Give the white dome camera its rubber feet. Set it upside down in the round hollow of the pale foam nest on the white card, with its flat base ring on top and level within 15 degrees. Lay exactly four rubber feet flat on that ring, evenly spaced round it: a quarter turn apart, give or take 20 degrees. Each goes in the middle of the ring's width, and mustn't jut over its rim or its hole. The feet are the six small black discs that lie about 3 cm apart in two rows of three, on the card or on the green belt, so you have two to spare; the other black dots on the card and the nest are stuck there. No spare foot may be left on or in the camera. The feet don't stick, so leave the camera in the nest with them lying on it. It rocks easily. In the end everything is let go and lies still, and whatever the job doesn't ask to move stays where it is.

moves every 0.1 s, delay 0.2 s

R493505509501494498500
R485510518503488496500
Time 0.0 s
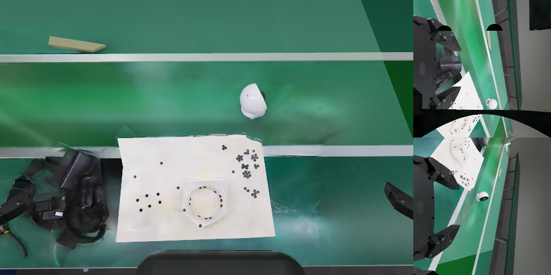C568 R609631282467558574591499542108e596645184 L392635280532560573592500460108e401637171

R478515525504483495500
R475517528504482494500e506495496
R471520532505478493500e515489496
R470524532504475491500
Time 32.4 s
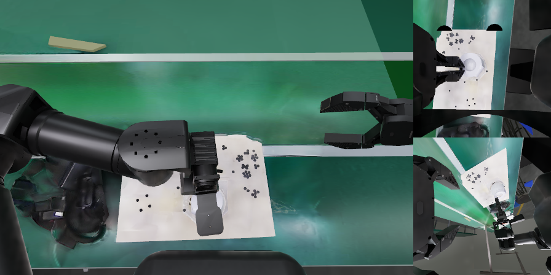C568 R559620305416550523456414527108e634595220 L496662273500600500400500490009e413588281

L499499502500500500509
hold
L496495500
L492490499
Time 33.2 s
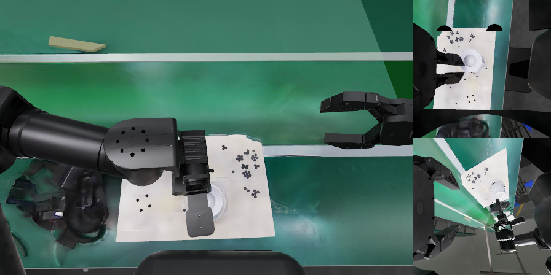C568 R559620305416550523456414527108e634595220 L490659272500600500400500490019e407586278

L449512493500498500500
L453521495500498500500
L459533496499497500500
L463542497498496500500
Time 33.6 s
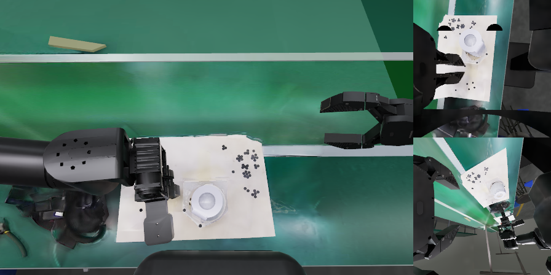C568 R559620305416550523456414527108e634595220 L471661270500600501401501488019e389587265

L469544495497497501500
L474542496498497501500
L483534497e491517485
L488528496e495515489
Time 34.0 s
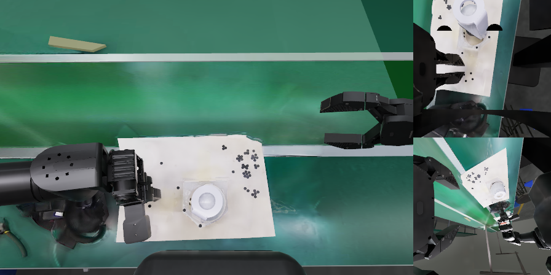C568 R559620305416550523456414527108e634595220 L457677270500600501401500484019e379593252

L496517498
L499510498
L500505499
L500502498
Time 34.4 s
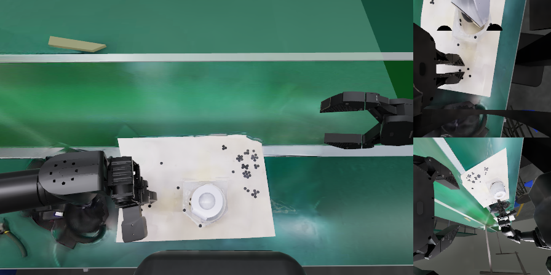C568 R559620305416550523456414527108e634595220 L453686269499600501401500483019e377597249

hold
hold
L501505495
L501510491
L501513489
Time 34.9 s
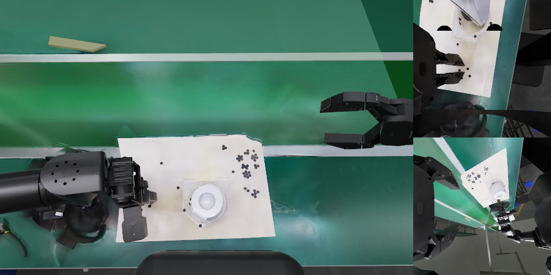C568 R559620305416550523456414527108e634595220 L453687269499600500401500483019e377598249

L502514489
L502511492
L501508495
L500506499
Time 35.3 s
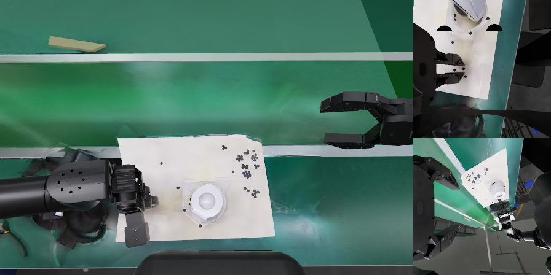C568 R559620305416550523456414527108e634595220 L453692266500600501401500483019e377600249

L500505499
L500503499499499500488
L501502499499499499488
L499502499500499500491
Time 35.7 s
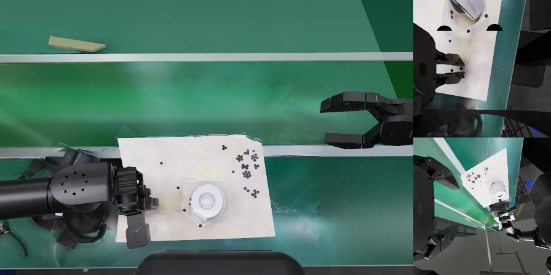C568 R559620305416550523456414527108e634595220 L453694265500600500401500483018e378600249

L497502499
L497502498
L497502499
L497497499
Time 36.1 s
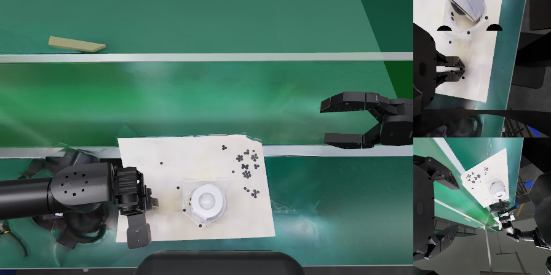C568 R559620305416550523456414527108e634595220 L454694265501600501402501483009e378601249

L497491499
L500485500
L501482501
L501489501
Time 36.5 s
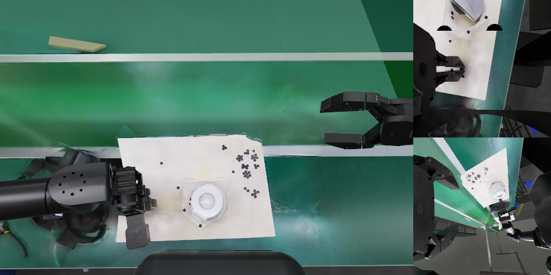C568 R559620305416550523456414527108e634595220 L453692265500600500402500482009e377600248

L501496502
hold
hold
hold
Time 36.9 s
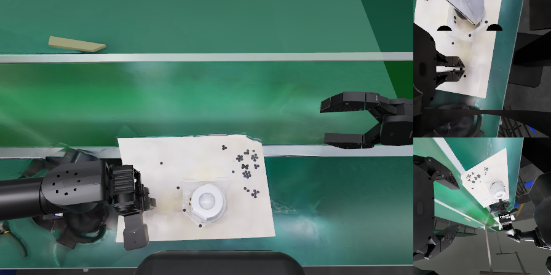C568 R559620305416550523456414527108e634595220 L453689265500600500402500482009e377599248

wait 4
L507487500500501500500
L515475499
L524463501501503499500
L528456501500503499500
L532452503501503500500
L533452503502503500500e525489530
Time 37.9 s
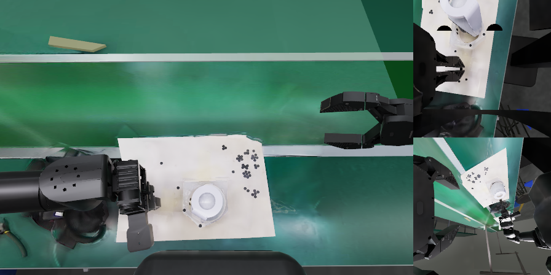C568 R559620305416550523456414527108e634595220 L460678264500600498401500484009e380596254

L537461499502503499500e530491531
L540469496501503499500
L543482493
L546491493
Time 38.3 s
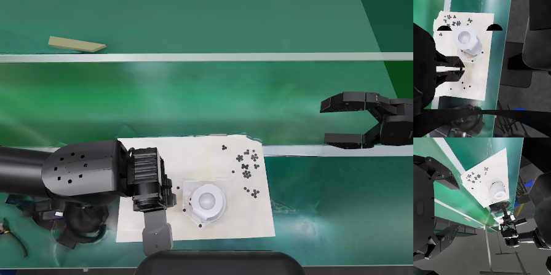C568 R559620305416550523456414527108e634595220 L472662265500600499401500487009e389592265

L547499488500501500500
L547502487500502500500
L539505489e548493517
L532507492e539492511
